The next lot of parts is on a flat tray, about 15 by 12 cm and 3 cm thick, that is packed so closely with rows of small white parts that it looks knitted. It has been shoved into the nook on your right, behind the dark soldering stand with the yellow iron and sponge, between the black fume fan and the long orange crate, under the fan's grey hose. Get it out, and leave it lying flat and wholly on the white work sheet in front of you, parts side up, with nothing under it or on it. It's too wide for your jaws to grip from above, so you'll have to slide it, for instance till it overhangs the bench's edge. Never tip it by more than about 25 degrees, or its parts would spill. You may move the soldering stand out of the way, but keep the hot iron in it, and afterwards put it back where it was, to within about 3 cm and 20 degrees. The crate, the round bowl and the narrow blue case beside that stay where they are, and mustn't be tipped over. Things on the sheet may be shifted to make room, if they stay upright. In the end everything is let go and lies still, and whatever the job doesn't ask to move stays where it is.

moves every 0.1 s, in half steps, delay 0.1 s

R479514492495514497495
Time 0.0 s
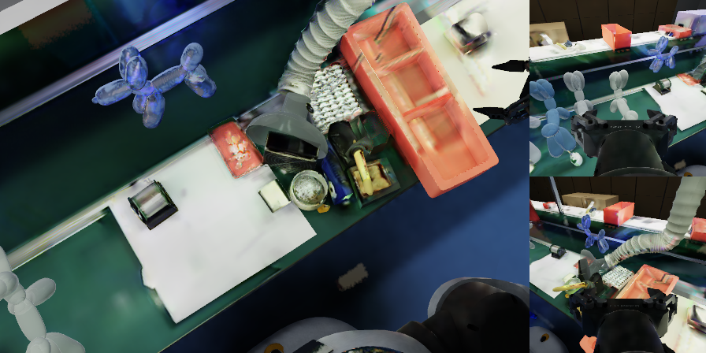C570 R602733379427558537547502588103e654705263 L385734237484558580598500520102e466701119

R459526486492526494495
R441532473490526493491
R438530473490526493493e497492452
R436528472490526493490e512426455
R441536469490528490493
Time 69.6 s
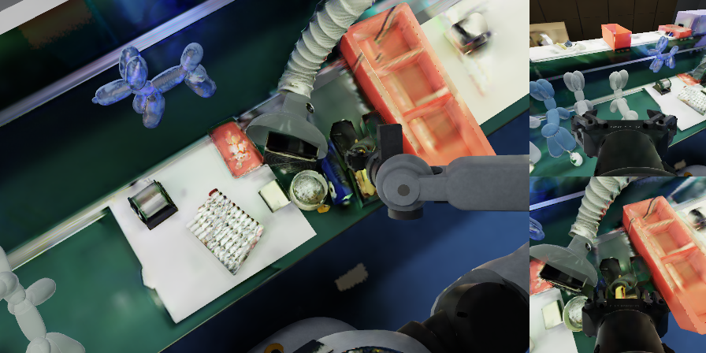C570 R552774362496584554600499509056e643683312 L385734237484558580598500520102e466701119

R522436503504498501500
R539432525509500501500
R546430535508498503500
R530456526505500503500
R510480517
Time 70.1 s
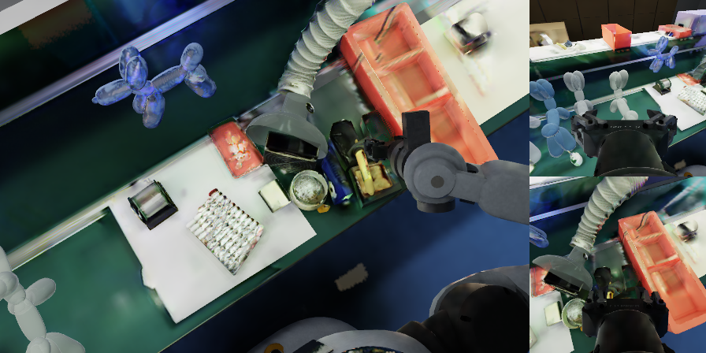C570 R560759364494583556599500511056e651687296 L385734237484558580598500520102e466701119

R501496506
R501496506
R502496504
R500496503
R500498503
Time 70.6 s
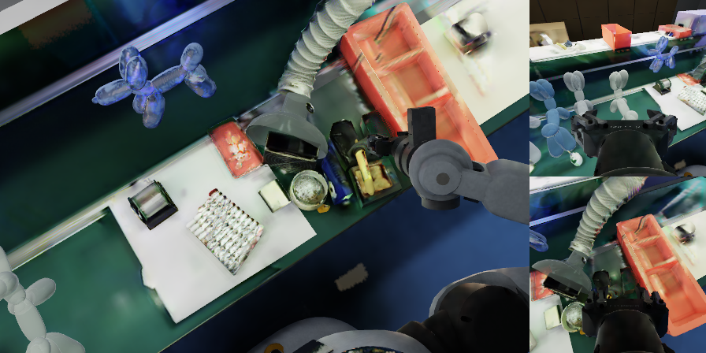C570 R561758365493582556599500511056e652688294 L385734237484558580598500520102e466701119

hold
hold
hold
hold
hold
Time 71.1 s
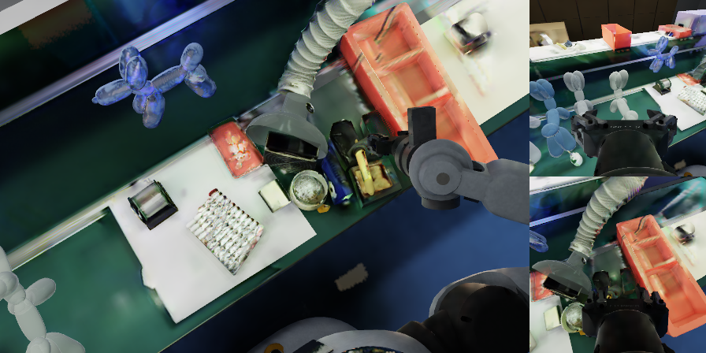C570 R561758365493582557599500511056e652688293 L385734237484558580598500520102e466701119

hold
hold
hold
hold
hold
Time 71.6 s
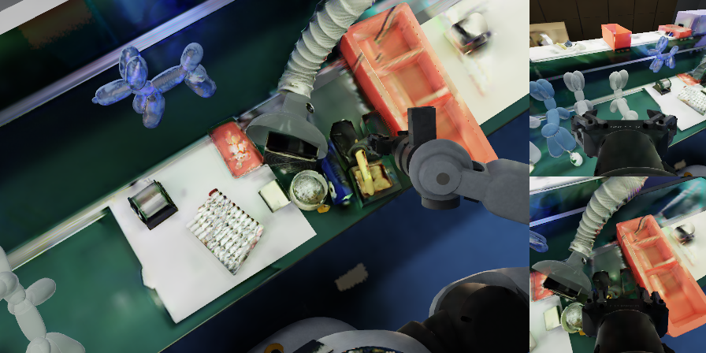C570 R561758365494582557599500511056e652688293 L385734237484558580598500520102e466701119

done
